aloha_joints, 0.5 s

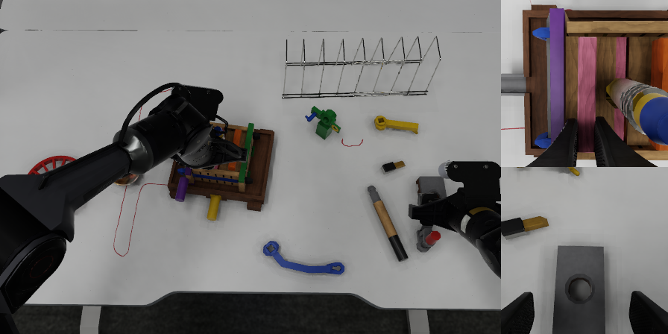R joints -15 87 -22 -41 -9 30, 299 -341 60, 60 0 -80, 1 -100 1, 69. L joints -37 111 -77 11 48 -35, 358 87 94, 25 -1 -97, -14 -99 -3, 12. Camera -7 -10 853, 42 1 -91, 2 -100 -1
[-0.653, 1.936, -1.351, 0.198, 0.841, -0.619, 0.12, -0.270, 1.515, -0.378, -0.717, -0.157, 0.522, 0.69]

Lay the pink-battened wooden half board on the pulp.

[-0.650, 1.946, -1.338, 0.186, 0.823, -0.611, 0.00, -0.270, 1.515, -0.378, -0.717, -0.157, 0.522, 0.70]
